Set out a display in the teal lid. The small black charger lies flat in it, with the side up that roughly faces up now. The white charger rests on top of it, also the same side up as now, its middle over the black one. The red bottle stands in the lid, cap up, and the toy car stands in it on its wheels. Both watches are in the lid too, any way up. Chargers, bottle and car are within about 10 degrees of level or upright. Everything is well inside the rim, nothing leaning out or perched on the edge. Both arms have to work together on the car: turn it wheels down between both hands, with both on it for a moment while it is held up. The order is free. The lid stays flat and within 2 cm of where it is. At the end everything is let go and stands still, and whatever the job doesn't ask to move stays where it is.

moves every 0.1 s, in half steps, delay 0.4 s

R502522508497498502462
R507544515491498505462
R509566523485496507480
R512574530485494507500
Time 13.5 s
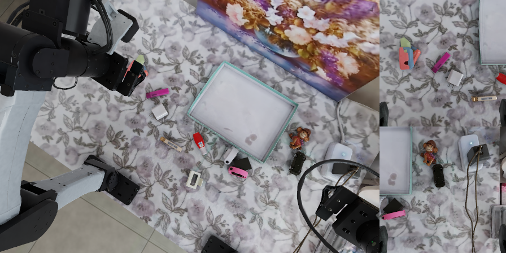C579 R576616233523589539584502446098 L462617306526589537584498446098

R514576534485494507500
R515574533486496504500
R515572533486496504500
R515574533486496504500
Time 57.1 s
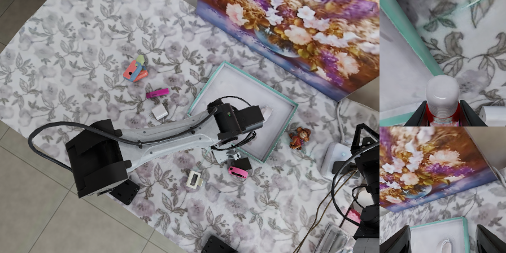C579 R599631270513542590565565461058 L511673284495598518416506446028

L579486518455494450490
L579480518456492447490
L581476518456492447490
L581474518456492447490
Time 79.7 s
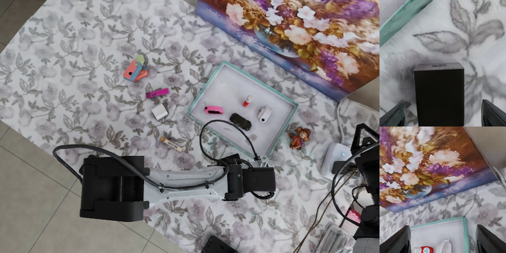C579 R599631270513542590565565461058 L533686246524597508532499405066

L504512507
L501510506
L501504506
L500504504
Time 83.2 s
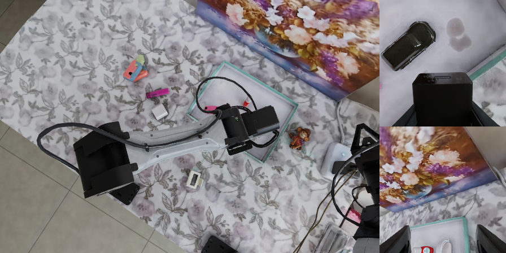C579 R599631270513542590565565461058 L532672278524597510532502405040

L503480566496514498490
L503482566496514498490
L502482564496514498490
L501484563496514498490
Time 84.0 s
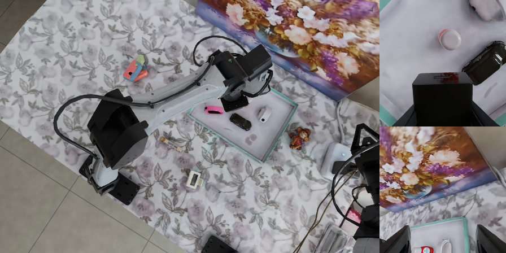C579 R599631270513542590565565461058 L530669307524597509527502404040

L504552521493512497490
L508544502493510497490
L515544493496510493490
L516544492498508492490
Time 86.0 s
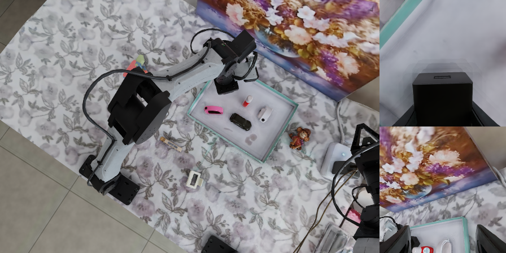C579 R599631270513542590565565461058 L529687321523597508521502402040

L506502491
L506498494
L504498495
hold
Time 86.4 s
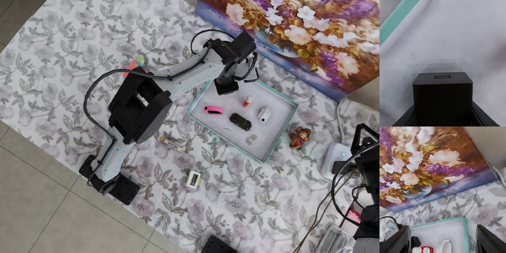C579 R599631270513542590565565461058 L529688321524597507521501402040

hold
hold
hold
hold
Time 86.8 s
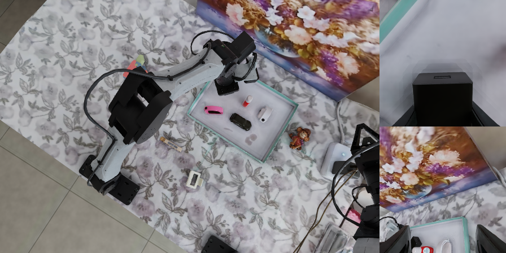C579 R599631270513542590565565461058 L530688320526597505521500402040

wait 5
L500498500500500500529
L499498503500500500529
L499498503500500500527
L501496502
L500498500
hold
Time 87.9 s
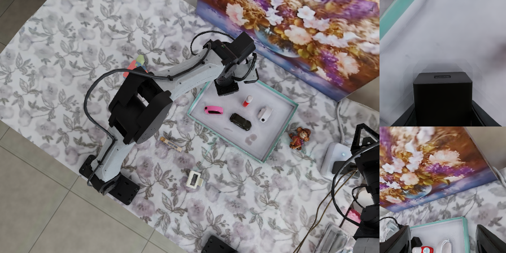C579 R599631270513542590565565461058 L530689320525597505521500402055

hold
L497474499
L495448499
L495422499
L496398500
L480394494504498495500
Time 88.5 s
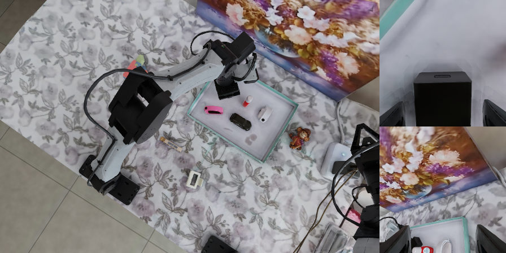C579 R599631270513542590565565461058 L530689320525597505521500402069

L461400486503496498500
L437434477502492499500
L420470472498488501500
L409502469498486504500
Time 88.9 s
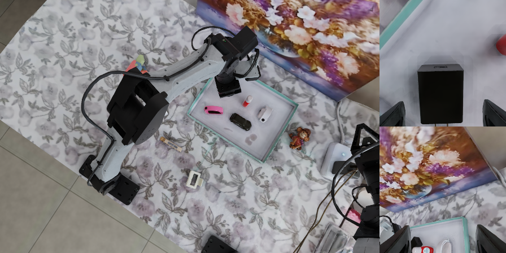C579 R599631270513542590565565461058 L529679320525597505521500402069

L418508477500484500500
L426504482503484498500
L429500487506484494500
L430498489508482493500
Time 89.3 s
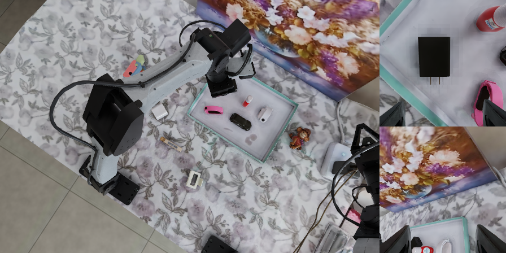C579 R599631270513542590565565461058 L518671314524597505524499403069

L429500487509482495500
L431502486507482496500
L431504486507484496500
L426506486505484497500
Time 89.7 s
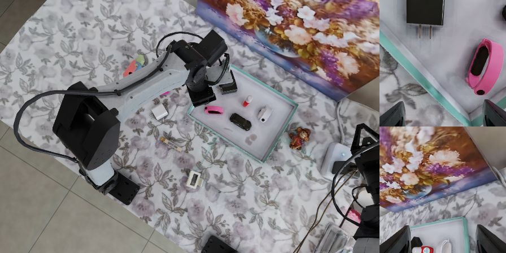C579 R599631270513542590565565461058 L504674309523597505531498405069

L425508485506484499500
L424508483506484499500
L428508481506486499500
L450504491504490500500
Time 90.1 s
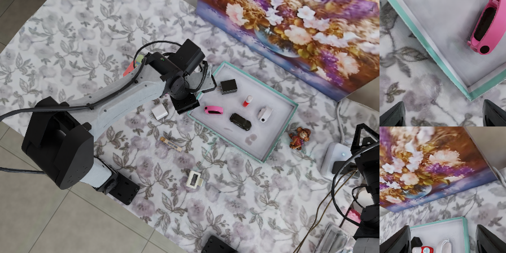C579 R599631270513542590565565461058 L492675304523597507538498408069

L456504494504492500500
L461506493504492500500
L452510487503492501500
L460506489503494501500
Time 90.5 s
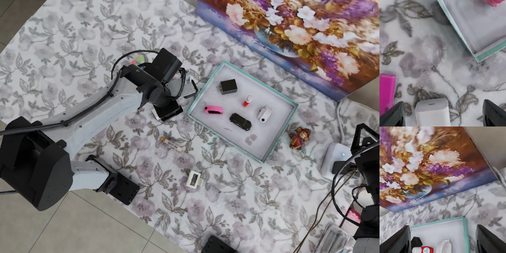C579 R599631270513542590565565461058 L481676300523597510546498411069

L471504494
L475506494
L475506494503498501500
L478506495
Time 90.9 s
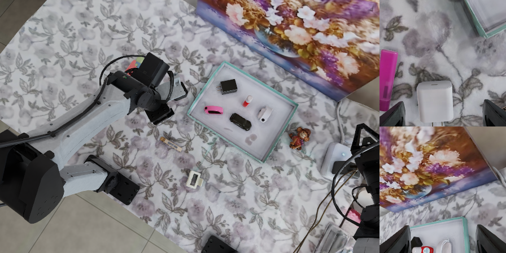C579 R599631270513542590565565461058 L475677299522597512550499413069

L478504495
L479504496502498499500
L484504496
L489504497
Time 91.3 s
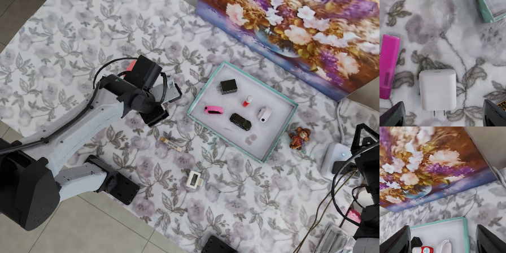C579 R599631270513542590565565461058 L471677297522597512551499414069

L495504496
L496504498
L496504498
L496502498
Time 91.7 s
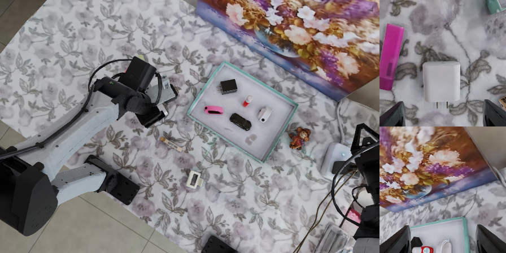C579 R599631270513542590565565461058 L469677297522597513552500415069

hold
hold
hold
hold
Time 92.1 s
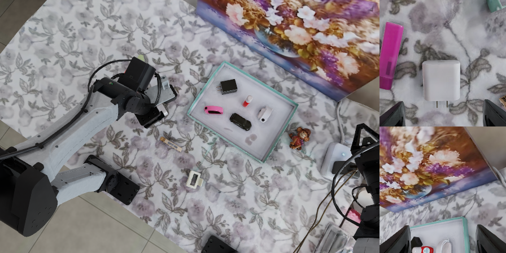C579 R599631270513542590565565461058 L468678297522597513552499415069

hold
L504520502
L508534505500502500500
L509544506
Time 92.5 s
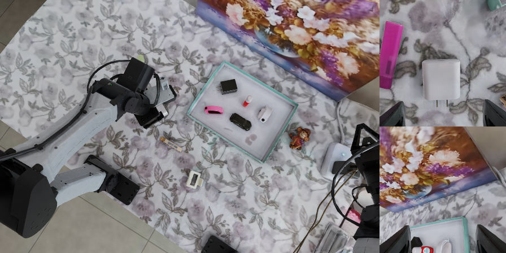C579 R599631270513542590565565461058 L468678297522597513552500414069

L509536506
L511530507
L511526507
L510528505
L508528502
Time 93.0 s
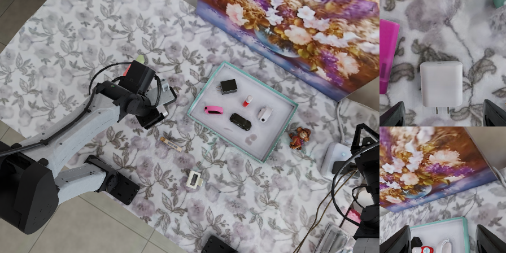C579 R599631270513542590565565461058 L468683297522597513552499414069

L508524502
L510522501
L510524501
L509524499
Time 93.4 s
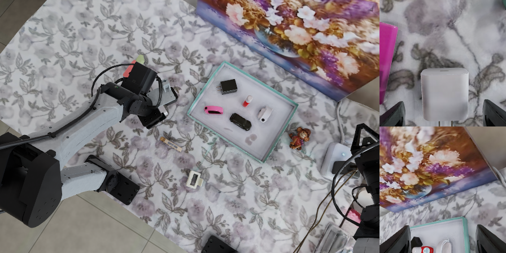C579 R599631270513542590565565461058 L469685298523596514552500414069

L506518499
L505514497
L505510497
L504510495
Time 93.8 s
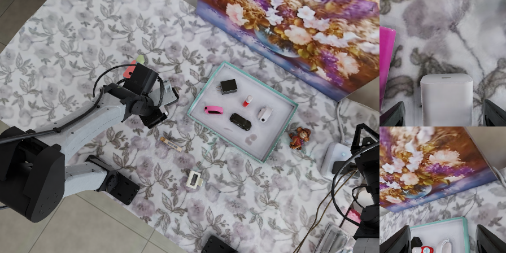C579 R599631270513542590565565461058 L470688299523596514551500414069

L503510493
L503510493
L503508493
L502506496
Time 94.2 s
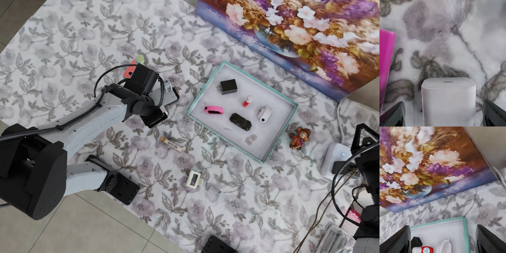C579 R599631270513542590565565461058 L470688299524596515551501414069

hold
hold
hold
hold
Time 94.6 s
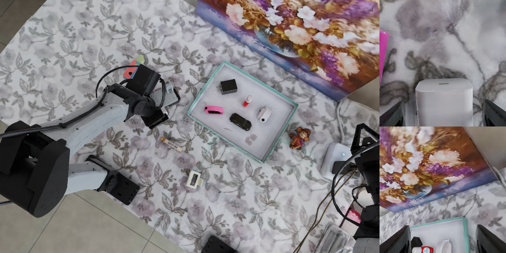C579 R599631270513542590565565461058 L471689298523596513551500414069

L498500501501502502460
L498500501501502502460
L498500501501502502460
L498500501501502502460
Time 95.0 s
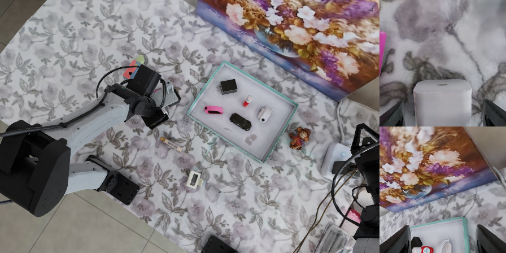C579 R599631270513542590565565461058 L471690298523597513551499414069

L498500501501500502460
L498500501501500502460
L498476501
L500450500
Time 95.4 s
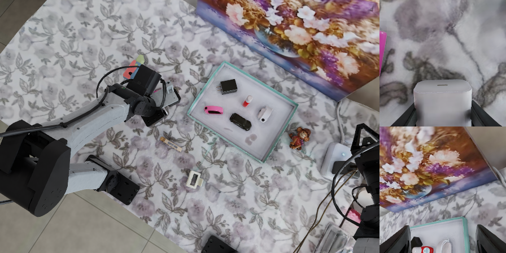C579 R599631270513542590565565461058 L471690298523597513551499414042

L519432507500504500490
L539420518503506498490
L562432528504508495490
L569452526501508497490
L571472525497508499490
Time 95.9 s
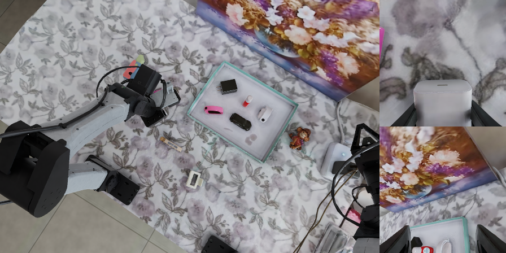C579 R599631270513542590565565461058 L470688298521597511551499414042

L574478525497508502490
L574476530500508500490
L578472532501508497490
L575472531501508497490
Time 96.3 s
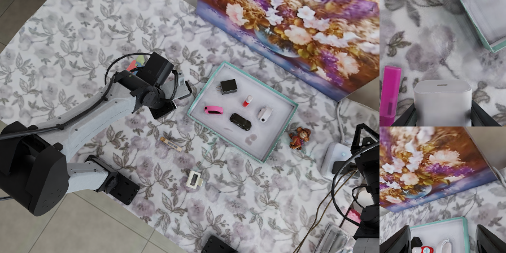C579 R599631270513542590565565461058 L480679302523596513545501411042

L577472530499508498490
L577472530499508498490
L576472529499508498490
L575474527499508498490
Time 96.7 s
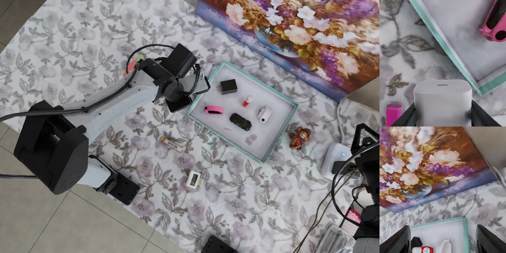C579 R599631270513542590565565461058 L493677306524597510538501408042

L575474527498510501490
L574474525498510501490
L574474525498510501490
L570480523498510501490
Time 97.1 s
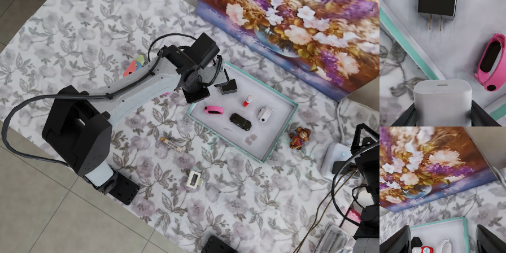C579 R599631270513542590565565461058 L506674312525596509532501405042

L567484522498512501490
L543488513497510502490
L527508507497508502490
L515520502497506502490
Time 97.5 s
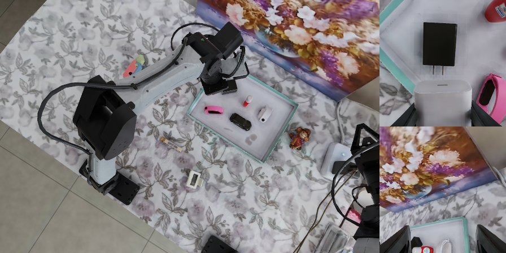C579 R599631270513542590565565461058 L521671317526596508526501404042

L519528505
L520518506
L519512507
L518504510503502493490
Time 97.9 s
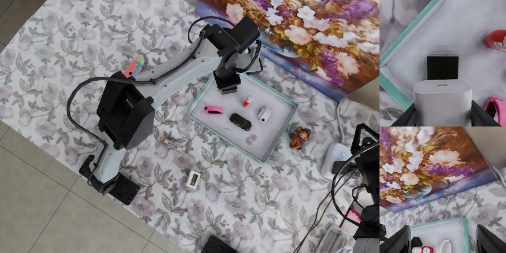C579 R599631270513542590565565461058 L527673319525597507523501403042

L515504510503502493490
L511512507501502495490
L508516505
L505522501
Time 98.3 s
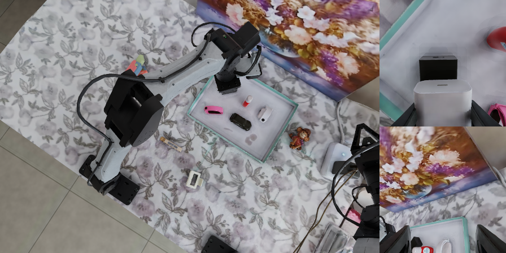C579 R599631270513542590565565461058 L528677319523597505522500402042

L504524502
L504520502
L505514501
L504508502
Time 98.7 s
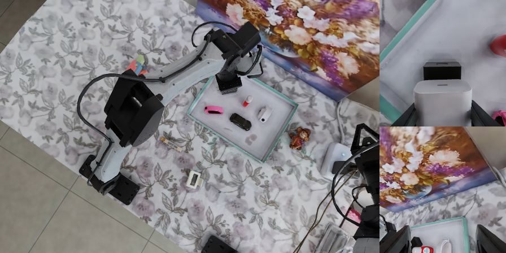C579 R599631270513542590565565461058 L529678320524597506522501402042

L504506502
L503506501
L503506501
L502506499
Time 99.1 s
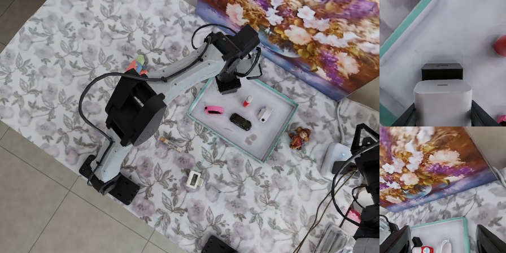C579 R599631270513542590565565461058 L530680320525597506521501402042

L502504499
hold
hold
hold
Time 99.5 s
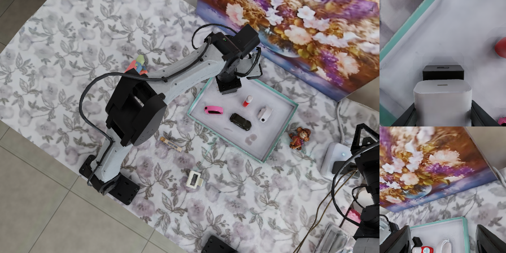C579 R599631270513542590565565461058 L530681320525597506521501402042

hold
hold
hold
L500498500502500499522
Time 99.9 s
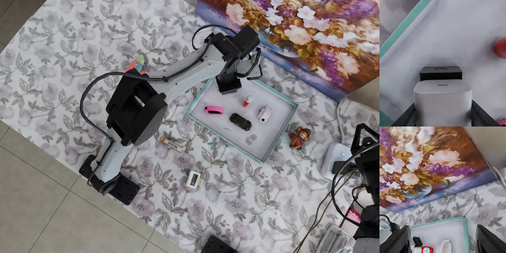C579 R599631270513542590565565461058 L530681320525597505521500402042

L500498500502500499522
L500498500500500500520
L498496501
L498496501
L499496498
L496472498
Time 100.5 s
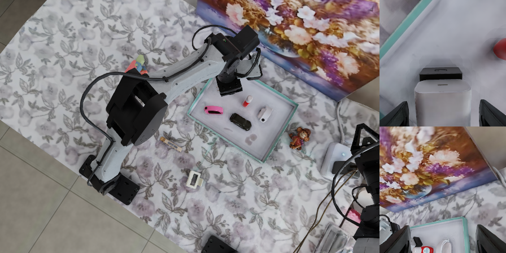C579 R599631270513542590565565461058 L530681320526596505521500402063

L492448498
L487420498
L485400498
L471392494503498498500
L459384494502496496500
L447382495502494496536
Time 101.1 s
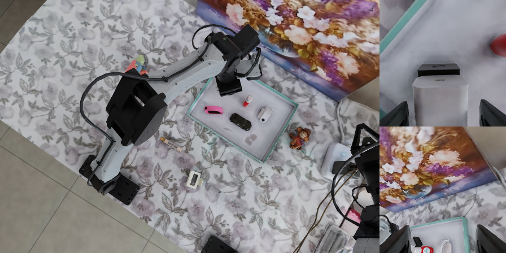C579 R599631270513542590565565461058 L530679319524597504520499402063

L444386497504492495536
L442394493503492498519
L442398489503492498500
L444406489502492499500
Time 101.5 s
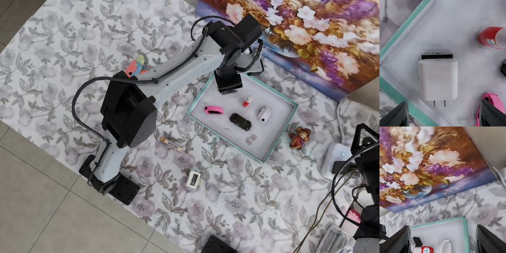C579 R599631270513542590565565461058 L527668319524597504521499402071

L447412490503492498500
L462432495503494498500
L475450494
L486464497
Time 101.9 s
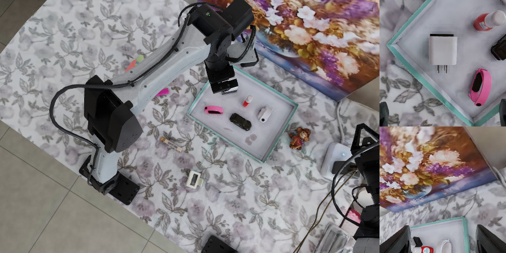C579 R599631270513542590565565461058 L519656318524597505524499403098

L490472499
L491470501
L492470502505500497500
L495470503505500497500
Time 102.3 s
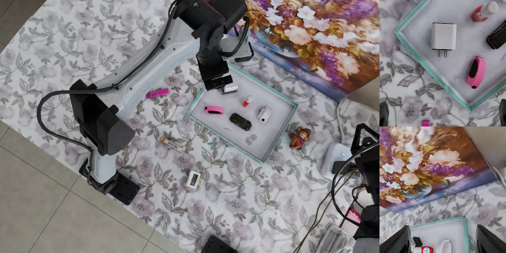C579 R599631270513542590565565461058 L515650317524597505527499404098

L495476503505500497500
L497488502
hold
L498508501
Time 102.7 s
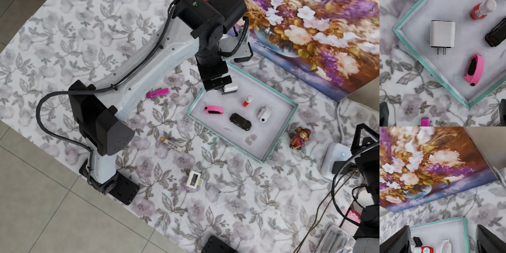C579 R599631270513542590565565461058 L514647317524597506527499404098

L498510501
L498510501
L498510501
L500510500
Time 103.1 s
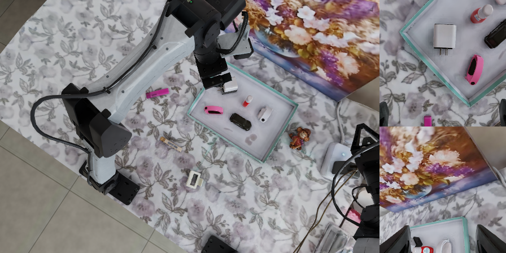C579 R599631270513542590565565461058 L514645317525596508527501404098

L500508500
L500508500
L500508500
L500508500
L501508502
L501506502
L503504501
L503504501
L501504502
L501504502
L503504501
L503504501
L501504502
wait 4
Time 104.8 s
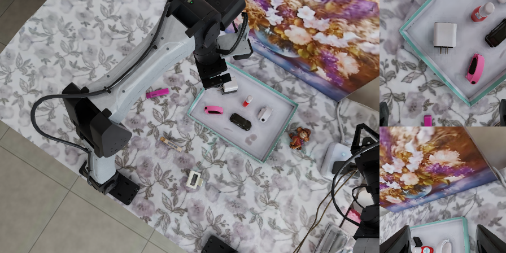C579 R599631270513542590565565461058 L514646317525597507527500404098

hold
hold
hold
hold
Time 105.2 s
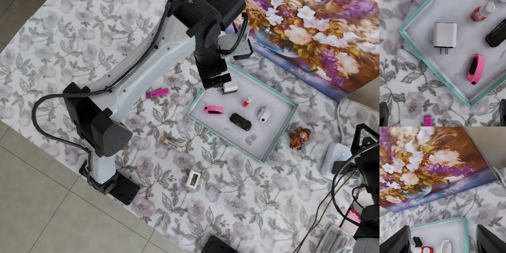C579 R599631270513542590565565461058 L514646317525597507527500404098

hold
hold
hold
hold
